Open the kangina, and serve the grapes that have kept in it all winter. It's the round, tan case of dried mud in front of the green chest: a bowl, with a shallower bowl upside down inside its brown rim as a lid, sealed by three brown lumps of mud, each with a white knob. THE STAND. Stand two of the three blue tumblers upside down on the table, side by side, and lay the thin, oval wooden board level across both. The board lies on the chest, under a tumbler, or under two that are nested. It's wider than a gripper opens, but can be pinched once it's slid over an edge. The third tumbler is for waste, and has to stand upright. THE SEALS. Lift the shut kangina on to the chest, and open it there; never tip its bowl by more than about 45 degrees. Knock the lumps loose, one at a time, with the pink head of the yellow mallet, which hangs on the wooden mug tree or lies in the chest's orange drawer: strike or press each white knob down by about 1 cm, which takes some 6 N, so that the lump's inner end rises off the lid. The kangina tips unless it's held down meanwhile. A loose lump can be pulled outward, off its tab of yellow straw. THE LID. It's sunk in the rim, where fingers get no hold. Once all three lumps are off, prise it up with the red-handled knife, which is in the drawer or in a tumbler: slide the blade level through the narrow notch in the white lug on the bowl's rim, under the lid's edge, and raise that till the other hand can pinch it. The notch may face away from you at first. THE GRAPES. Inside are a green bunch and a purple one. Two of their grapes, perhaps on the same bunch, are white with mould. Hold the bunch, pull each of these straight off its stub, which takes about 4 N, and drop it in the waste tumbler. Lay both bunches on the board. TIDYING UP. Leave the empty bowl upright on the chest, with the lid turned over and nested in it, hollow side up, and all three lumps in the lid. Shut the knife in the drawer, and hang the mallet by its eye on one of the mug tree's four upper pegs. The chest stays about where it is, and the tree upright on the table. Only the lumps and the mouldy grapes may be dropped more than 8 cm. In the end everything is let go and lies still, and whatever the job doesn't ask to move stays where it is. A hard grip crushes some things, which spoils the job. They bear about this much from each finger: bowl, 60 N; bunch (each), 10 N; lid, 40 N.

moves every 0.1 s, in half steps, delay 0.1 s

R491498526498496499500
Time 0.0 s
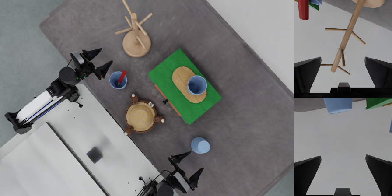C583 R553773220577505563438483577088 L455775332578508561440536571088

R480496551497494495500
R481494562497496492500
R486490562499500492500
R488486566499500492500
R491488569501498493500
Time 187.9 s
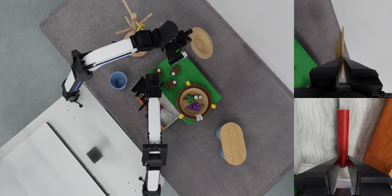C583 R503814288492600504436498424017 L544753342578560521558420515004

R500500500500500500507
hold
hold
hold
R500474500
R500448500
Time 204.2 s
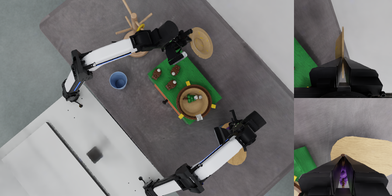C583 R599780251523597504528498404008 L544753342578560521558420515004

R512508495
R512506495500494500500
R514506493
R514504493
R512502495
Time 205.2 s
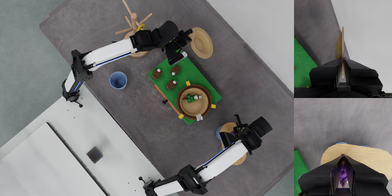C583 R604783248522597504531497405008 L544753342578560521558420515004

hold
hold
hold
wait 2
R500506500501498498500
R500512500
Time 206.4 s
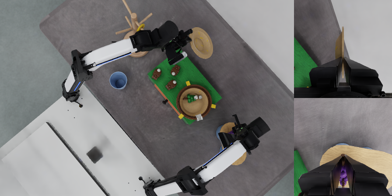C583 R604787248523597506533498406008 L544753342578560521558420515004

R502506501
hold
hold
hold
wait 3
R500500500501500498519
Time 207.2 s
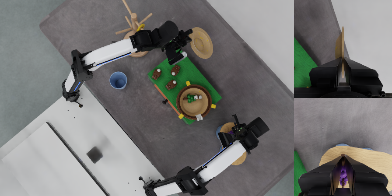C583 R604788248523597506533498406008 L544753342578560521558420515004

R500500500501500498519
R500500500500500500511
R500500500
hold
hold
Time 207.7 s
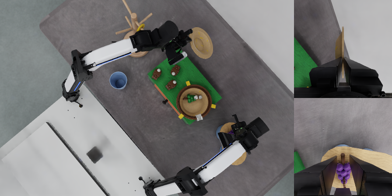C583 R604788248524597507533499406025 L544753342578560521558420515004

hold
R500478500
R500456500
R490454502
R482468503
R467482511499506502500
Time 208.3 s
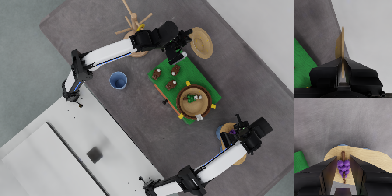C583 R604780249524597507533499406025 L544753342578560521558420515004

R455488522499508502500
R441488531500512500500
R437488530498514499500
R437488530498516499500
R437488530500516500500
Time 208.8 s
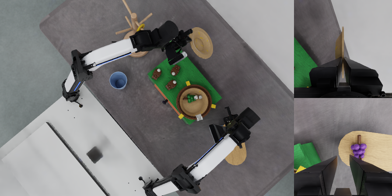C583 R590777257524597506527499404025 L544753342578560521558420515004

R437488530499516502500
R437488530500516500500
R459490517498512499500
R467492514498510499500
R470490514498510499500
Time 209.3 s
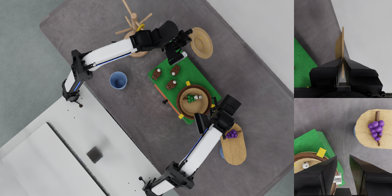C583 R577775264524597504520499402025 L544753342578560521558420515004

R467492517500510500500
R470496514500508500500
R479496509500508500500
R486496507500506500500
R488496505
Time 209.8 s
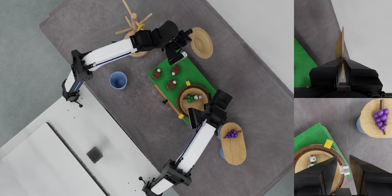C583 R571774267524597502515499401025 L544753342578560521558420515004

R488496505498504499500
R486496507
R486498507500506500500
R488498505
R495498503
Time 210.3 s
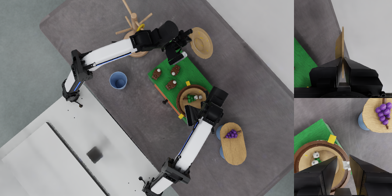C583 R567773269524597502513498401025 L544753342578560521558420515004

hold
hold
hold
hold
R487510515500502497521
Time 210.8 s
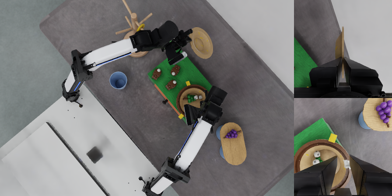C583 R567773269524597502512499401025 L544753342578560521558420515004

R474522530500502497521
R462534547500500500511
R461538554
R472528542
R473524540
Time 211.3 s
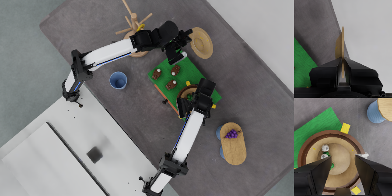C583 R558780279524597500513497401046 L544753342578560521558420515004

R472524542
R480522530
R482522524
R487522521501504498500
R491520516
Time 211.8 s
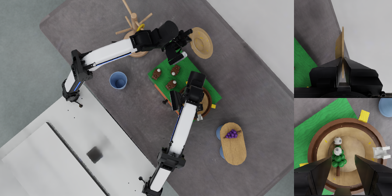C583 R554785285525597500512497401046 L544753342578560521558420515004

R494522510
R500522506
R500520506
R500510506
R502508504
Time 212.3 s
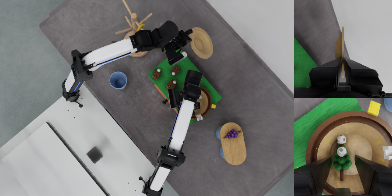C583 R553791286524597499511496401046 L544753342578560521558420515004

R500510503
R502512501
R500512503
R500510503
R500504503
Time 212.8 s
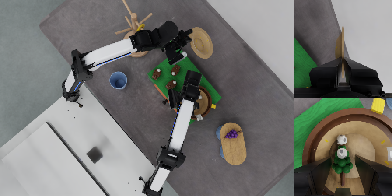C583 R553794286524597499511496401046 L544753342578560521558420515004

hold
hold
hold
hold
hold
hold
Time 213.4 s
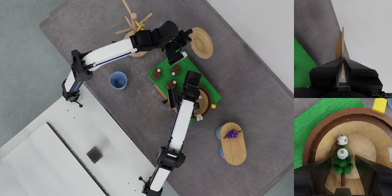C583 R553794286525597500511497401046 L544753342578560521558420515004

hold
R501500498500500500495
R500500500500500500495
R502500501500500500494
R502500501500500500494
R502500501500500500494
R500500500500500500494
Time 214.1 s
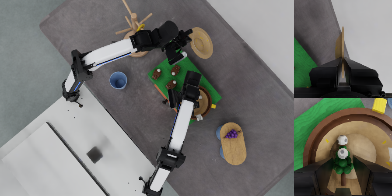C583 R553794287525597500511497401037 L544753342578560521558420515004

R500500500500500500494
R500502500500500500494
R500502500500500500495
hold
hold
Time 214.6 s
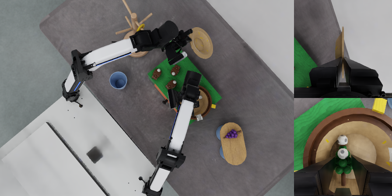C583 R553794287525597500511498401032 L544753342578560521558420515004

R501500498500500500507
hold
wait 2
R500474500503500500500
R500448500505500497500
R495432496508498497500
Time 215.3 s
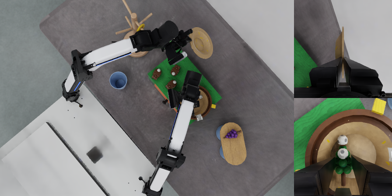C583 R553790287526597503511500401032 L544753342578560521558420515004

R494434492505496497500
R483442486505488497500
R474454478503482497500
R465452470502472494500
R458450466502466494500
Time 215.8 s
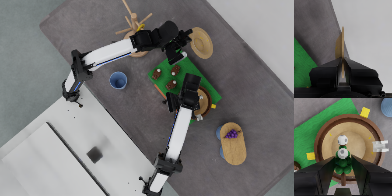C583 R550778283527596507518502402032 L544753342578560521558420515004

R471462478504476495500
R472474481504476495500
R463484473504470495500
R453490465505462494500
R451500465508460494500
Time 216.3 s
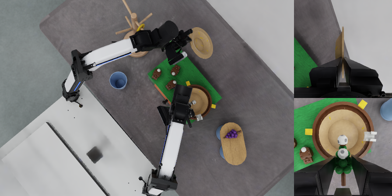C583 R541772275528595515540502408032 L544753342578560521558420515004

R449514467508458494500 L498502475500502494497
R445518466509458492500 L495506448502506489497
R466506481508472497500 L499498455502506489497
R474502488508476497500 L502492452503506484497
R470508482507474495500 L497502442503506481497
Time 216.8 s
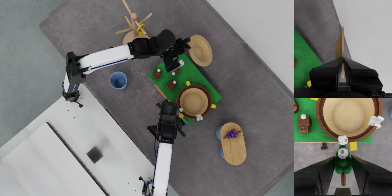C583 R530776267526593526565503424032 L543755334581556518555417512004

R464510474505470494500 L496506431504508480497
R461510477507470495500 L499502425504508477497
R461512477507470495500 L498504429504508477497
R461512475507470495500 L496508431504508477497
R476504488505480497500 L500500460502504483497
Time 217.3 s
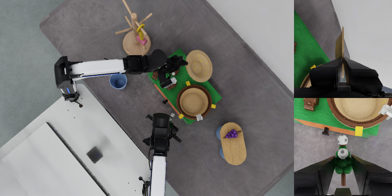C583 R522780260523591533580502440032 L541760317588545513544411506004

R476510488505480497500 L500500460502502483497
R469520481505476497500 L498508448503504481497
R463528473505472497500 L495520432503508481497
R475510489507482498500 L498506456502504486497
R475520489505480497500 L499504462502502483497
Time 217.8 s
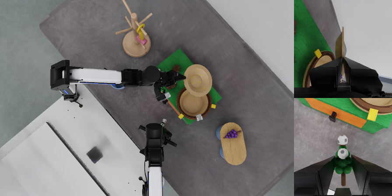C583 R514786253518590539590501457032 L539766302593535507535406502004

R468536483507476495500 L496514452503504481497
R464546474507472495500 L494526439502506483497
R469540481508476497500 L497522445502506483497
R475532489508480497500 L500516460502504486497
R480524496507484498500 L499512473502502489497
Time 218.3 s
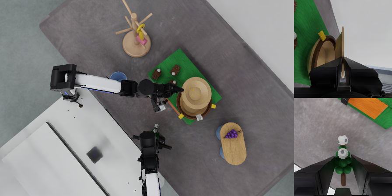C583 R508797248514589543596498473032 L538772292597525504525403499004

R483516498507488498500 L500508479502500489497
R487510500506490500500 L499506483502500491497
R490508499506492500500 L499506486
R492506501506494500500 L500504487
R492506501506494500500 L499506489501500496497
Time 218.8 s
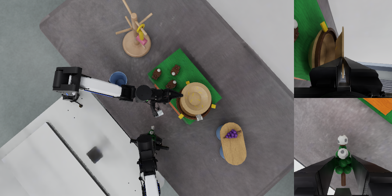C583 R504802246511589545598498480032 L538774287598520502520402498004

R493504502506494500500 L501508490
R492504501504494501500 L501506490501500496497
R492504501504494501500 L499506489
R493500502 L498504493501500496497
R496494505
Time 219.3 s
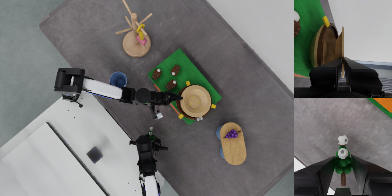C583 R503805245510588546599498484032 L537776284598518501518402497004

R498492506
R498492506
R498492506
R499492504
R499494504
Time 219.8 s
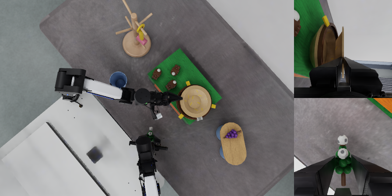C583 R503805245509588547599498484032 L537776284599517501517401497004

R499496504
hold
hold
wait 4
L501508498
L501516498
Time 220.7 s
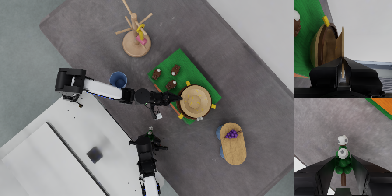C583 R503804245509587548599498484032 L537776284599516502516401497004

L500518500
L500510500500498500497
L500508500
L500512500
L500516500
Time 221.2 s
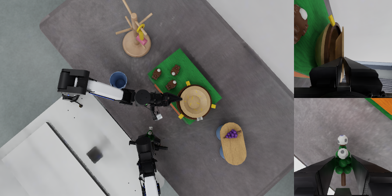C583 R503804245509587548599498484032 L537780284599517502517401497004

L502508501
hold
hold
hold
L500498500500500500516
L500498500500500500516
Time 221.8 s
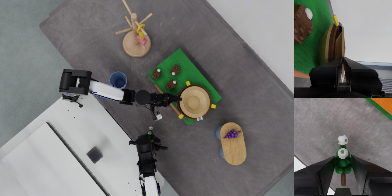C583 R503804245509587548599498484032 L537781284599517503517401497005

L500500500500500500512
hold
hold
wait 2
L502500501501500508500
L502500501500500518500
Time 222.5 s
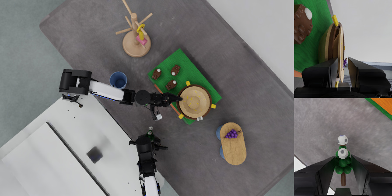C583 R503804245509587548599498484032 L537781284598517503518402497019

L502500501499500526500
L500502500498500527500
L497506500499500528500
L497506500499500528500
L499506502498498530500
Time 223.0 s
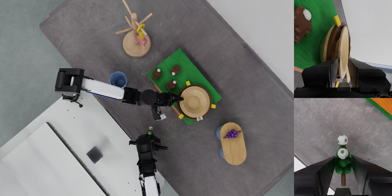C583 R503804245509587548599498484032 L538781284593537503537407496019

L497506500498498530500
L496506502498500530500
L494510500498500533500
L490512499498500533500
L486510498498500533500
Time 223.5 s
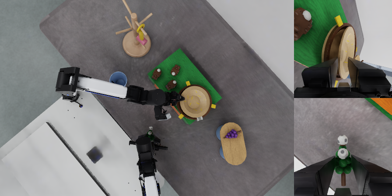C583 R503804245509587548599498484032 L538780284584554503554416497019

L484506497498502527500
L483504498499502523500
L474496496497502516500
L466488494497502510500
L467490490495504509500
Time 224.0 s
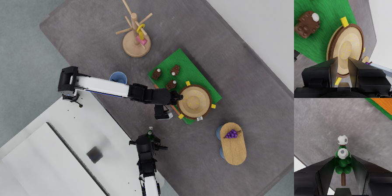C583 R503804245509587548599498484032 L535778285574567504567426498019

L475500486492506512500
L473518476487510521500
L471522470482512524500
L465530464478514531500
L459534462476516534500
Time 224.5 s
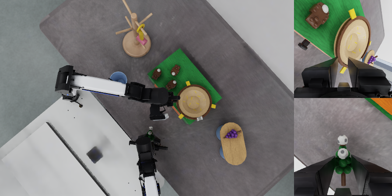C583 R503804245509587548599498484032 L529778281566575494575433499019

L456534459476516537500
L454532458475516539500
L454532458475516539500
L453532460473518537500
L453530460473518537500
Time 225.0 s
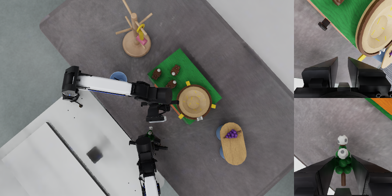C583 R503804245509587548599498484032 L520785271540586470591458500019

L452528458474518536500
L450528460476518537500
L449526458473518537500
L452524461474516536500
L458518466478514531500
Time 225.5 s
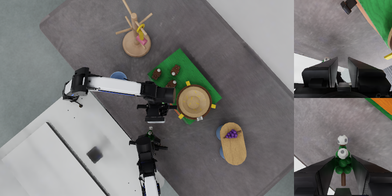C583 R503804245509587548599498484032 L513791264516587453598480496019

L465512473482512524500
L468510475485510521500
L473508479486510519500
L475506483488508516500
L475504483490508515500
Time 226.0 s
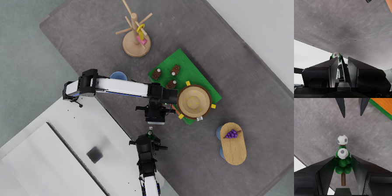C583 R503804245509587548599498484032 L508794259499582442599494490019

L481500489492506512500
L481504486491506513500
L479504485490506515500
L479504485491506513500
L482500487492504509500
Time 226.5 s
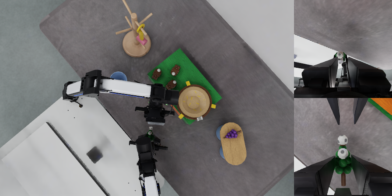C583 R503804245509587548599498484032 L506796258493579440599500487019

L487498491493502508500
L487498494495502506500
L488498495496502507500
L488498495496502507500
L488498495496502505500
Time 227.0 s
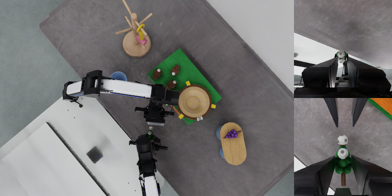C583 R503804245509587548599498484032 L505796257491578438599501486019

L493498496
L494500498
L496498499
hold
hold
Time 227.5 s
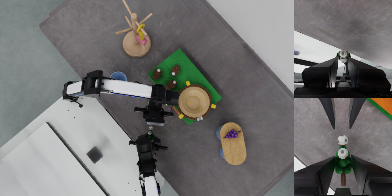C583 R503804245509587548599498484032 L504796257489577437599502486019

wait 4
L500500500500500500509
L501500498500500500509
L500500500500500500505
hold
hold
